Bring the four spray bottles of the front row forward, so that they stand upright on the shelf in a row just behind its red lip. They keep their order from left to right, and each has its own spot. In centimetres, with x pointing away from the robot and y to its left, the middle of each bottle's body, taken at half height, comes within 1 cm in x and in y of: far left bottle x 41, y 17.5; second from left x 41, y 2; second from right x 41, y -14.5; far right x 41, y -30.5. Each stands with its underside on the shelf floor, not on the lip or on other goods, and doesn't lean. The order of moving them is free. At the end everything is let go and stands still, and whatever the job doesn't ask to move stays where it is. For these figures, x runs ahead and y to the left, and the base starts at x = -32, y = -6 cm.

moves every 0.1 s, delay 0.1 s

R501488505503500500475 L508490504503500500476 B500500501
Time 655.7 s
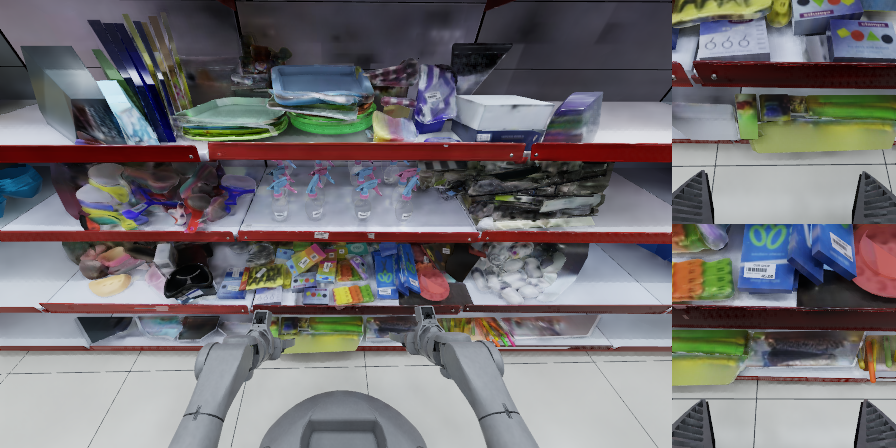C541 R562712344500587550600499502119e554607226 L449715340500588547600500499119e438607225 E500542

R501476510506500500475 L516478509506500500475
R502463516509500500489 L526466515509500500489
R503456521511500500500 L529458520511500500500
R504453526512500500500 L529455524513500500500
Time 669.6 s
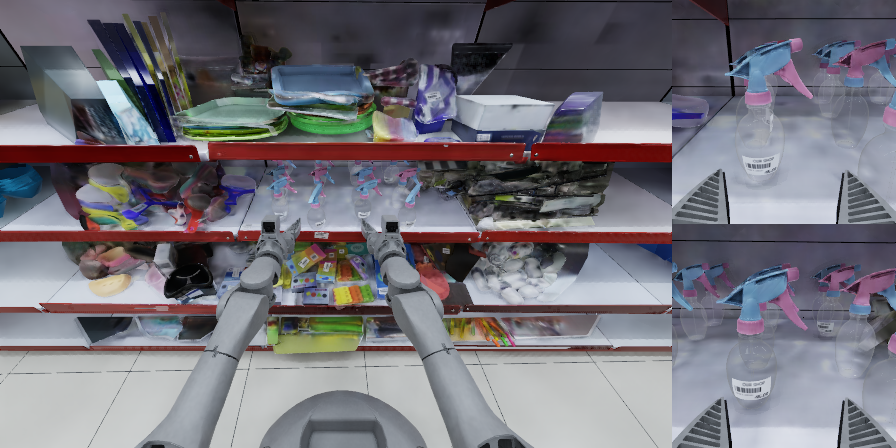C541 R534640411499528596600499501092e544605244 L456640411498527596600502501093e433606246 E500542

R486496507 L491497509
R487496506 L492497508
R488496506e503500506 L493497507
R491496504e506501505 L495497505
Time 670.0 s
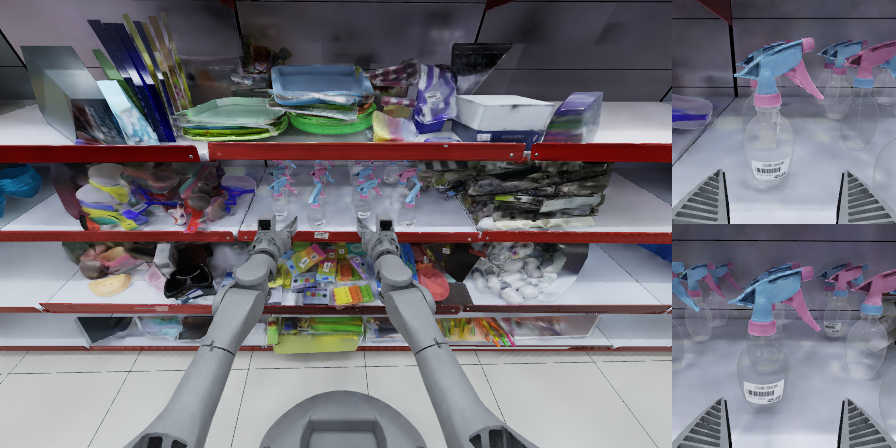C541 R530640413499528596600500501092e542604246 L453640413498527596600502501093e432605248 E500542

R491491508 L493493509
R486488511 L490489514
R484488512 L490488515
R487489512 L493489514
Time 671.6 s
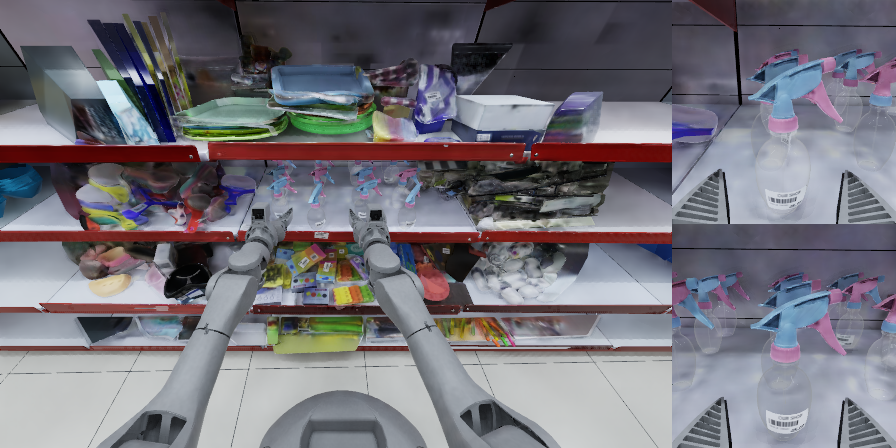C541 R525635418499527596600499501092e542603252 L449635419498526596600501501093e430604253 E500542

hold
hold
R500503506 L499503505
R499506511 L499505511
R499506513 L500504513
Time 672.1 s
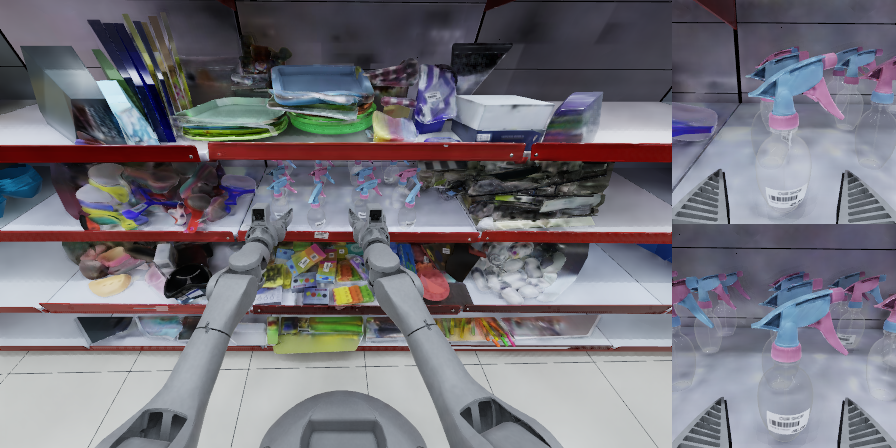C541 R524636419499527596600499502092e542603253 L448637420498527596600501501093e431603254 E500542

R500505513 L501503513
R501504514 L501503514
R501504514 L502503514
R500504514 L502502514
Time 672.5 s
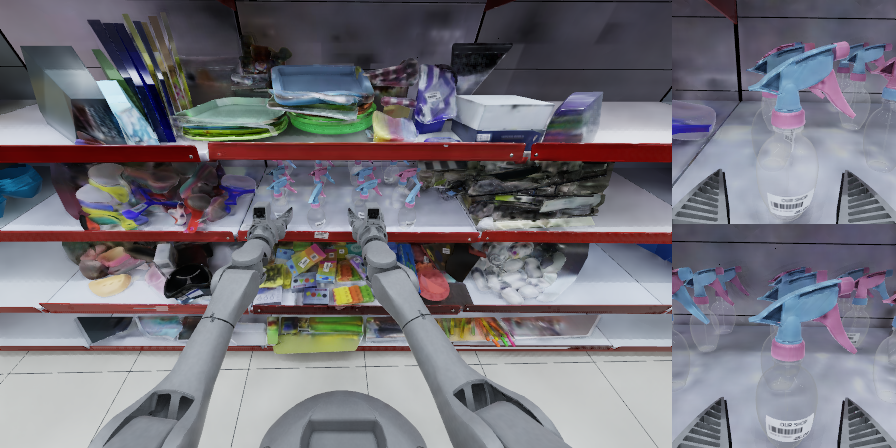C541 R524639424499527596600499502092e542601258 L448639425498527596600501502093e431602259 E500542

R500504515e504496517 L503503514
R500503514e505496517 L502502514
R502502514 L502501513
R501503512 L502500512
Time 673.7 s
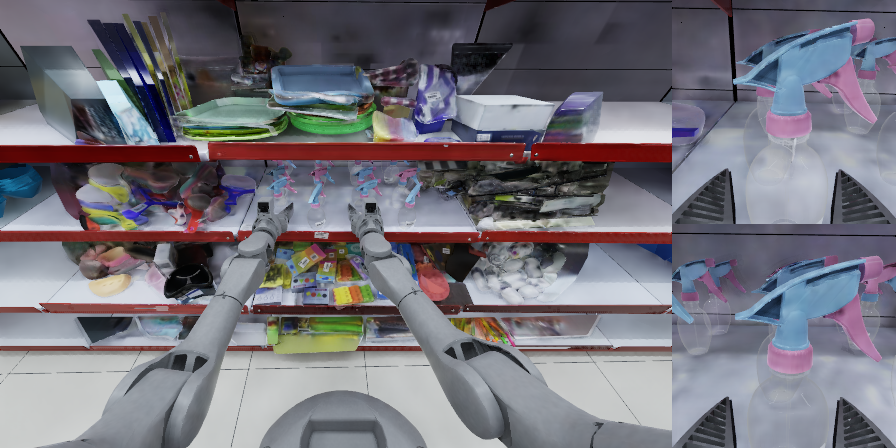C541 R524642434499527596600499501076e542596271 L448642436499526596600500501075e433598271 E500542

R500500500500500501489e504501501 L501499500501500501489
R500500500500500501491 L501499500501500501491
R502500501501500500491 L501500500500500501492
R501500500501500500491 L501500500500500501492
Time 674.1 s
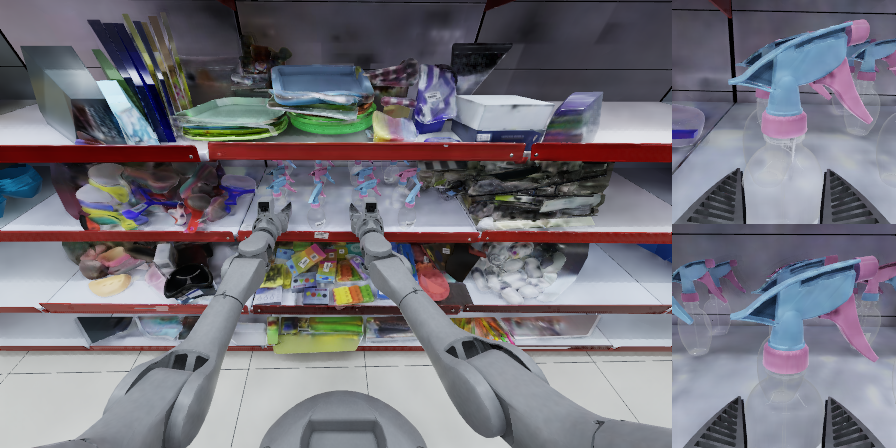C541 R524642435499527596600500501065e543597271 L448642436499526597600500501065e433598271 E500542

R500498496 L501497496
R500496493 L501495492
R500495486 L500495486
R500494482 L498494483
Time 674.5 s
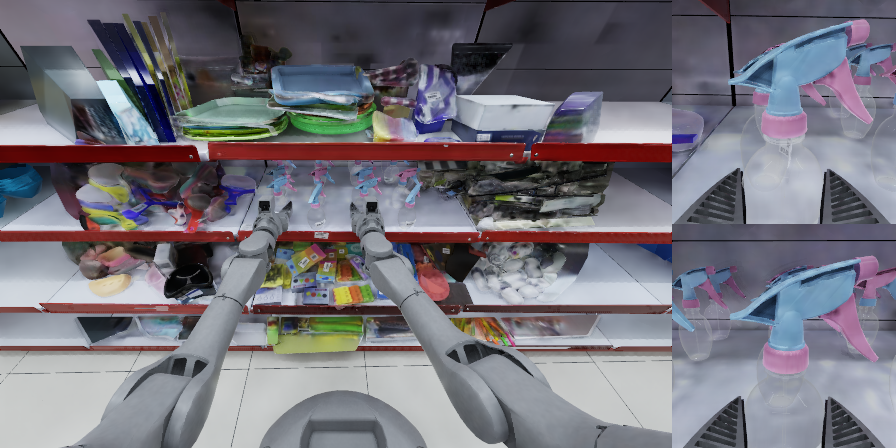C541 R524640433499526597600500501065e543598269 L449640434499525597600501501065e433599269 E500542

R500498487 L497498488
R500503494 L496502494
R499504498 L496503498
R499503498 L496502499
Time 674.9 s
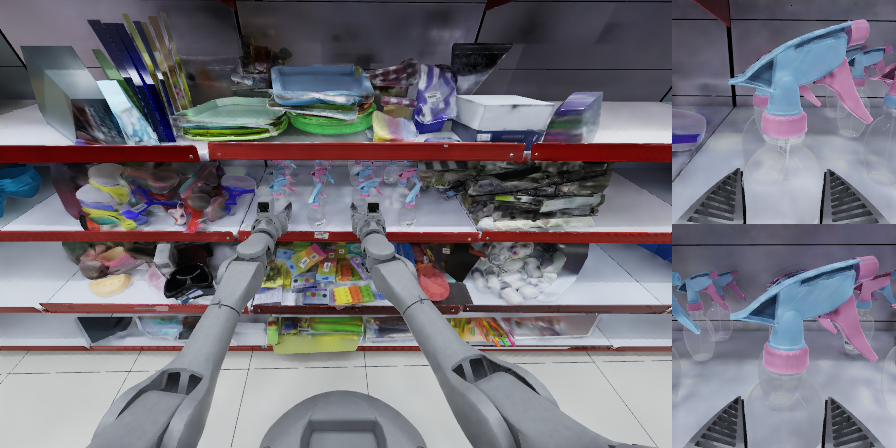C541 R524638430499526596600500501065e544600265 L449638431499526597600501501065e432600265 E500542

R499502498 L497502499
R499502498 L497502499
L498502499
hold
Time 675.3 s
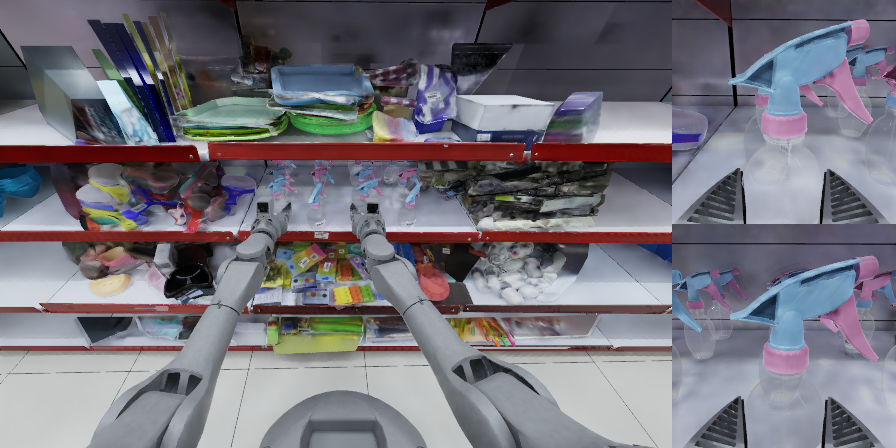C541 R524639430499526596600500501065e544600265 L449639431499526597600501501065e432600265 E500542

hold
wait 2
R499500496 L498501495
R499501492 L496501489
R499503490 L495502486
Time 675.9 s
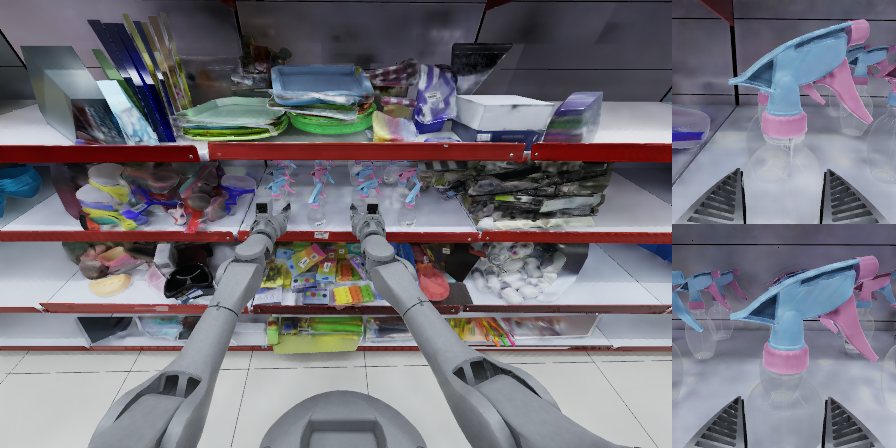C541 R524638429499526597600500501065e544600264 L448639429498526597600501501065e432601264 E500542

R499504491 L496503488
R499504491 L497503488
R499504490 L497503487
R500505489 L496505485
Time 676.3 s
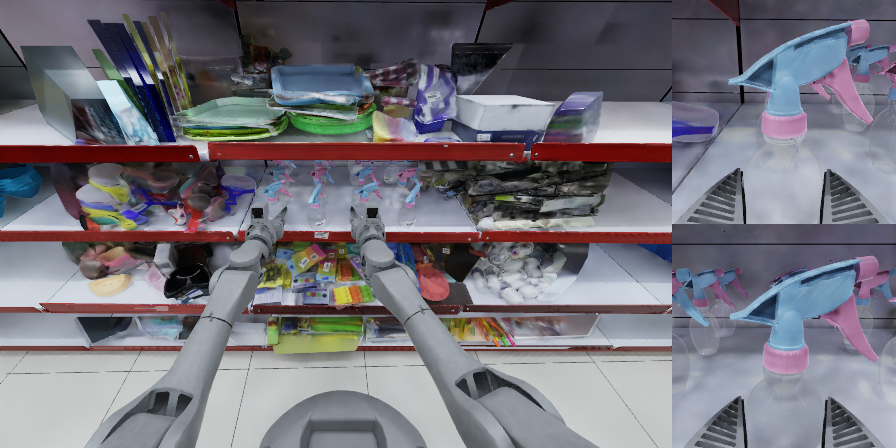C541 R523639425499526596600500501065e545602260 L446639425498526597600501502065e430602259 E500542

R500505491 L497504488
R500505494 L499504492
R500505495 L500504494
R500504497 L501504496
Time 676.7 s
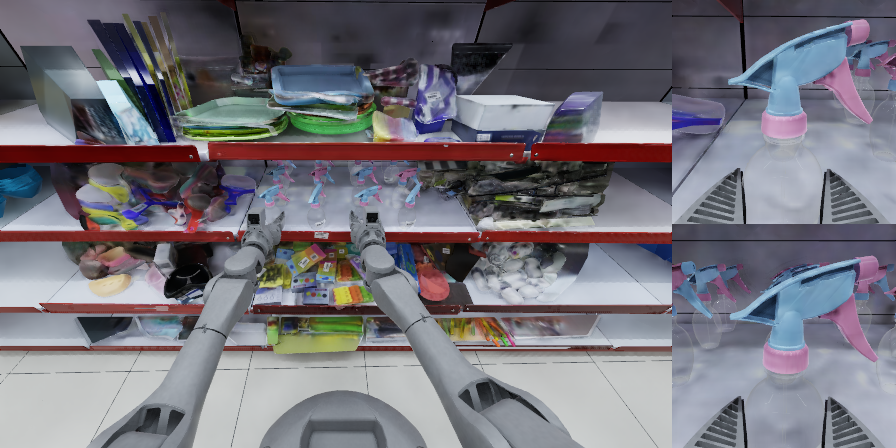C541 R523641422499527596600500502065e545603258 L444641420498526596600501502065e429603255 E500542

R500503499 L501502499
R500502500500500500526 L501501500500501500526
R500501501500500500526 L502500501500501500526
R500500501500500500517 L501500501500500500518
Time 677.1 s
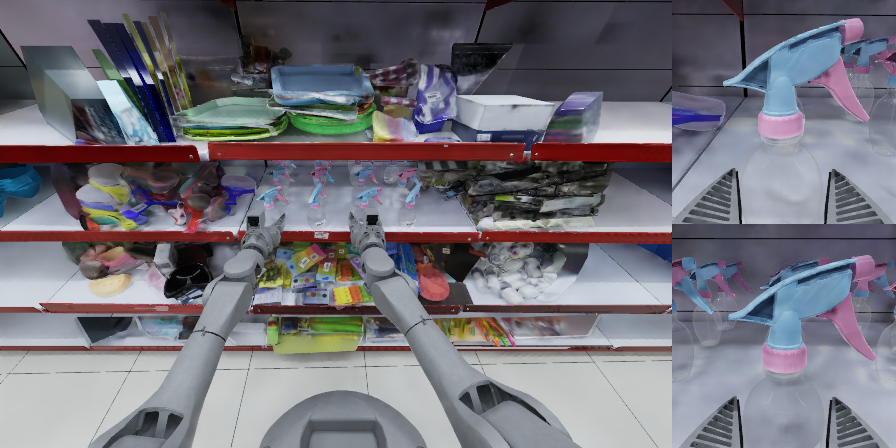C541 R523642421499527596600500501080e545603257 L444642420498526597600501501080e429603254 E500542

hold
hold
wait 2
R500495493500500500506 L501494493500500500505
R500490484500500500506 L501489484500500500505
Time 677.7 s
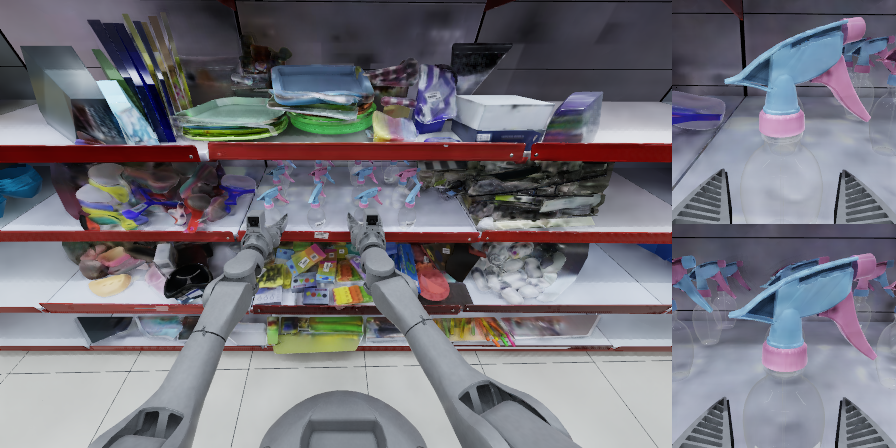C541 R523642421499527596600500501089e545603256 L444642419498526597600501501090e429603253 E500542

R501485469 L500484469
R501481459 L499481459
R501481458 L500481457
R502484460 L500484460
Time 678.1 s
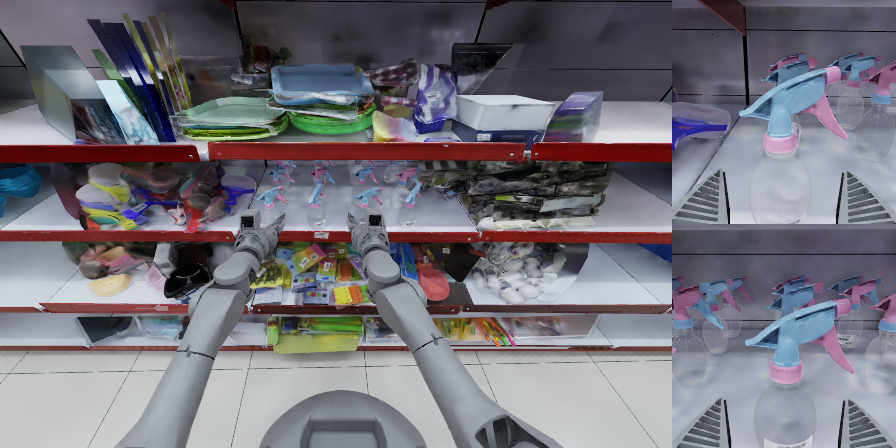C541 R523633410499526597600500501093e547605246 L445633408498525597600501501093e428604242 E500542

R502493475 L500493476
R501501490 L500501490
R500503497 L499503497
R500502498 L499501498
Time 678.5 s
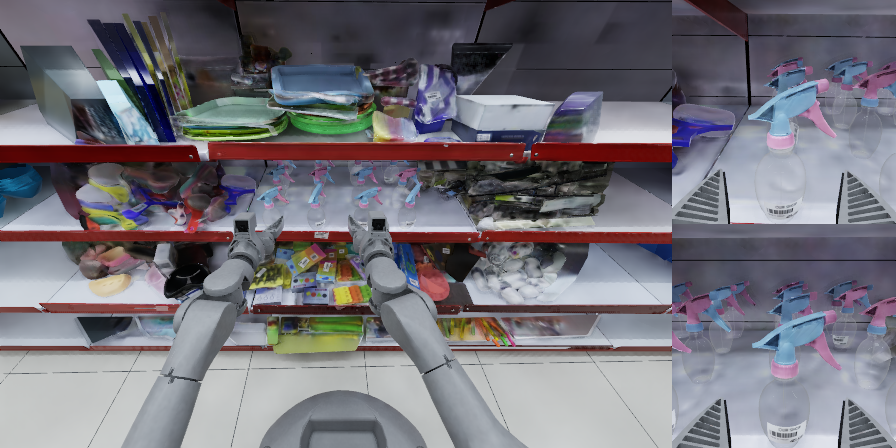C541 R523630402498526596600500501093e548606238 L445630401498526597600501501093e427604234 E500542

R500502498
R500502499
hold
hold
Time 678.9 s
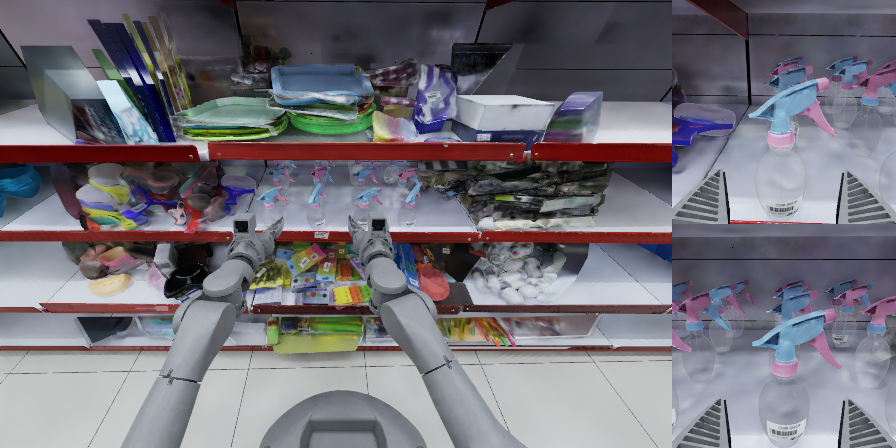C541 R523630402499527596600500501093e548606237 L445630400498526596600501501093e427604234 E500542

hold
hold
hold
hold
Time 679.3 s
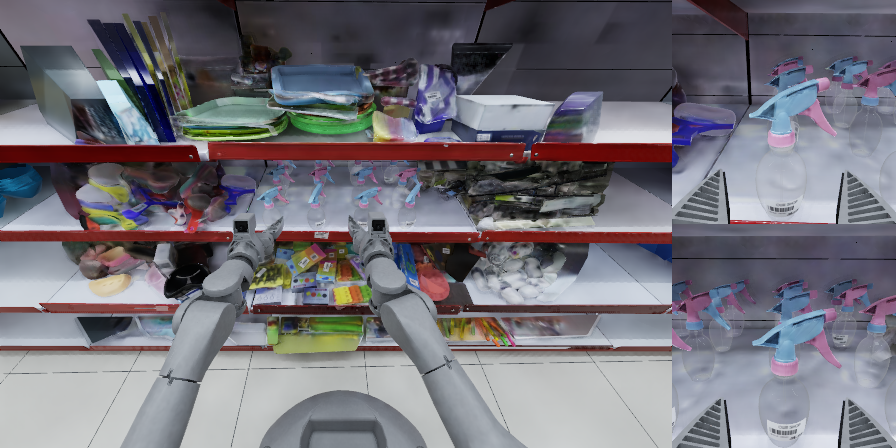C541 R523630402499527596600500501093e548606237 L445630400498526596600501501093e427604234 E500542

hold
hold
hold
hold
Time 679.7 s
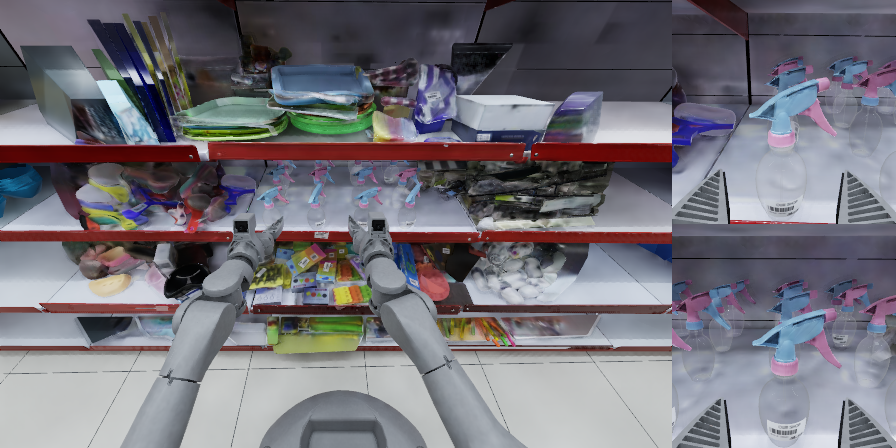C541 R523630402499527596600500501093e548606237 L445630400498526596600501501093e427604234 E500542

hold
hold
hold
hold
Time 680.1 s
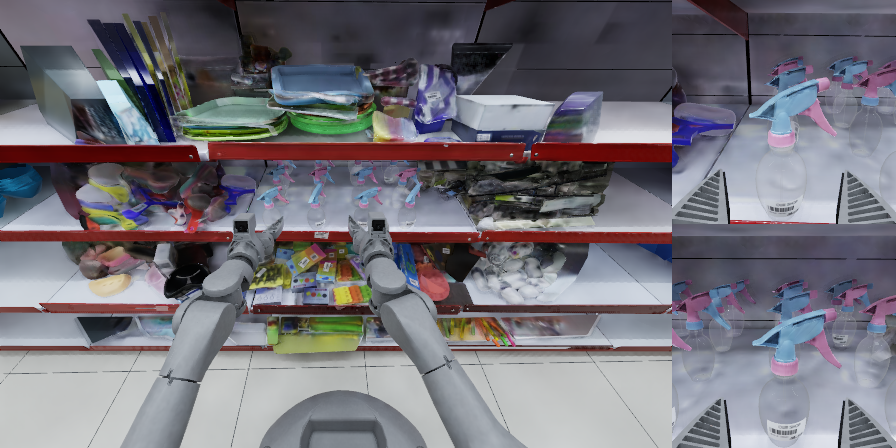C541 R523630402499527596600500501093e548606237 L445630400498526596600501501093e427604234 E500542

done
